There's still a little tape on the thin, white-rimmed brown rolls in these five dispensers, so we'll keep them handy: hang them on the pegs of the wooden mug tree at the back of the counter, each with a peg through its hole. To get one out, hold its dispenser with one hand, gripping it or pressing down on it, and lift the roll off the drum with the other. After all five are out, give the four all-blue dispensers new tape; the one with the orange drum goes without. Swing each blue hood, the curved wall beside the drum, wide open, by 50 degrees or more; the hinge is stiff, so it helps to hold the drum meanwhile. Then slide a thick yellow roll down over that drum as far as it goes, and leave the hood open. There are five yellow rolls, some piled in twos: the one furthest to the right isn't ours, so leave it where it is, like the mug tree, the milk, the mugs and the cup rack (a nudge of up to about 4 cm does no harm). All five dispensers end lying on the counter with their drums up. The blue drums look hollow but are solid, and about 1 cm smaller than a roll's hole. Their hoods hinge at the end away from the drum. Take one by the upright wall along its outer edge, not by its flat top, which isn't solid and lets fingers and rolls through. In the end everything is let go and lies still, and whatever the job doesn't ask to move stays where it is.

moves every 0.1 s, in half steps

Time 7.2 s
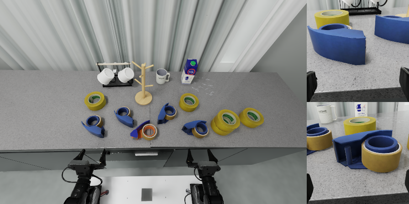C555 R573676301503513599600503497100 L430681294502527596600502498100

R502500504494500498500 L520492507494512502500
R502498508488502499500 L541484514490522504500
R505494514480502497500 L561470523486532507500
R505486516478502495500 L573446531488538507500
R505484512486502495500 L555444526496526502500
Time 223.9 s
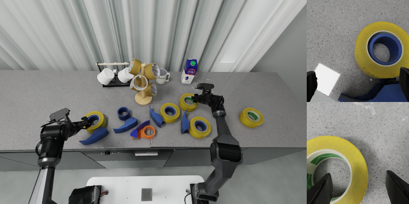C555 R589675382509577563599496490056 L410656319480586546586493550099

R497548518
R497532512
R494524510
R492518508
R492518508
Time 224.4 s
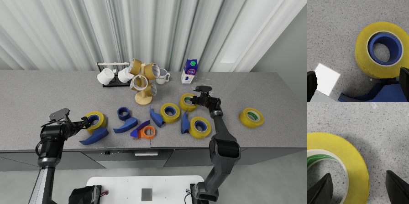C555 R590682384509578562599496490056 L410656319480586546586493550099

R492516506
R492514506
R490512504
R490512504
R490510504
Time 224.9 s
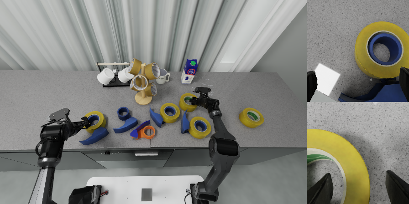C555 R590686385510578562599496489056 L410656319480586546586493550099

R490504502
R490498502
R490496500500498498460
R490496500500498498460
R488496503500498500471
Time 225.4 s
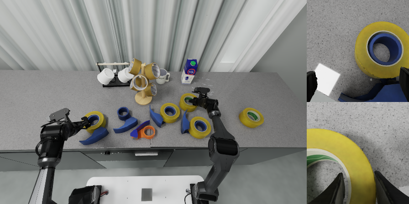C555 R589687385509578563599497490030 L410656319480586546586493550099

R496500500500500498483
R496500500500498498483
R496500500500500500483
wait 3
R498466508508500498490
R499432518516500497490
R501412514516500497490
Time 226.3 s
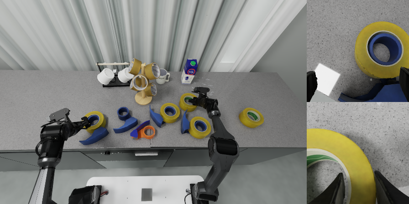C555 R589687386509577563599496490030 L410656319480586546586493550099

R501394512514500499490
R476386509514498501490
R450382508514496501490
R430392497512494501490
R419400486510494502490
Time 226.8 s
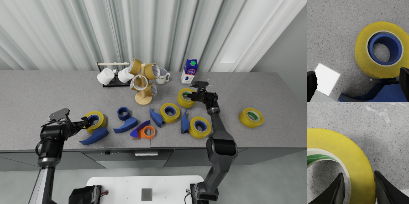C555 R581674387507577564600495494030 L410656319480586546586493550099

R429412481508494502490
R431420473506494502490
R434428467504494500490
R432432461504494500490
R430436459504492500490
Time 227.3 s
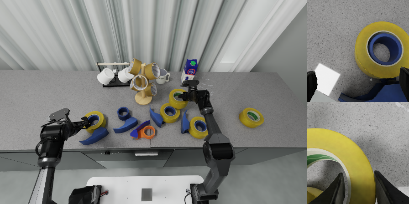C555 R565668381504580560600494502030 L410656319480586546586493550099

R430438457504492500490
R432444453502492500490
R456454466
R456458466502496500490
R450460462502496498490
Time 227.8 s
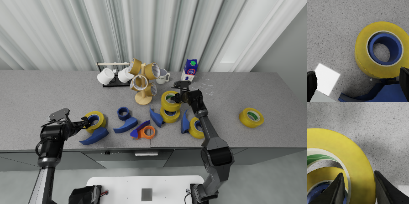C555 R552664374500582558599493509030 L410656319480586546586493550099

R438460455500494498490
R456462468
R453460470504496500490
R449458470504496500490
R438456465504494500490
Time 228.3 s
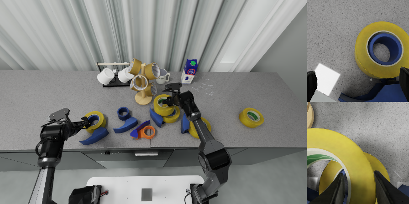C555 R539663367499584554598491516030 L410656319480586546586493550099

R429454469506494502490
R423456475508494502490
R425458483508496502490
R428466493510498502490
R428470499510498504490
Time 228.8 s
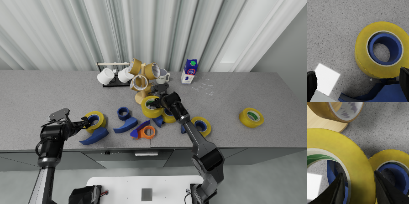C555 R522660363494583555597492523030 L410656319480586546586493550099

R428472501510500504490
R428468505512500505490
R426466507516500505490
R428464507518500507490
R428462509518498507490
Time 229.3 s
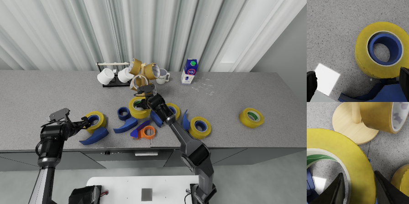C555 R501661363490581558596493527030 L410656319480586546586493550099

R429460513520498509490
R435456513523500511490
R435458515523500513490
R431454519525498515490
R443448521525498515490
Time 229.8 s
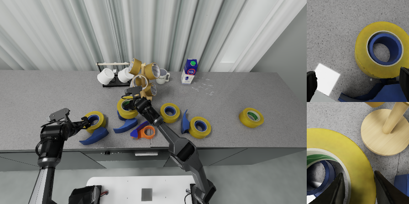C555 R484664364484577562595495530030 L410656319480586546586493550099

R445450523525498517490
R449448524525500517490
R465444522525502515490
R485444517521504511490
R503444512516504509490
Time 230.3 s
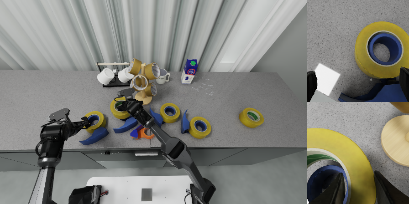C555 R474669366481574564595496532030 L410656319480586546586493550099

R509450512512504507490
R510454510510506508490
R508460510508506506490
R510456508508506506490
R510450506508504508490
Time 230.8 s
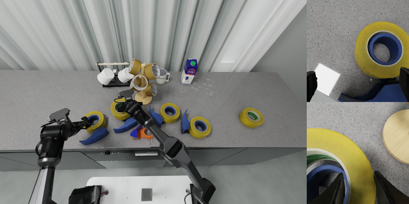C555 R474674367483576563595495531030 L410656319480586546586493550099

R512446501508504508490
R510446502508504508490
R512450501508504508490
R510454502506504506490
R510454502506504508490
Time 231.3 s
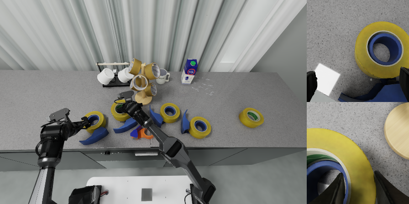C555 R474677366484578561595495531030 L410656319480586546586493550099

R510444502508504508490
R510438504510504508490
R512434505512504509490
R512434505512504509490
R510434504512504509490
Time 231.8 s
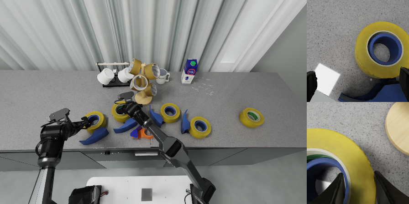C555 R474679366485579559595495531030 L410656319480586546586493550099

R508426506514504509490
R508430506512502509490
R508450506510502506490
R508476504
R506496506
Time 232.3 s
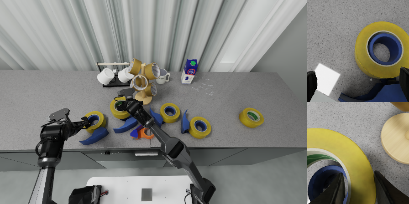C555 R475669366481574564595498530030 L410656319480586546586493550099

R502506506
R500508504
R502510504
R504512502
R502510502
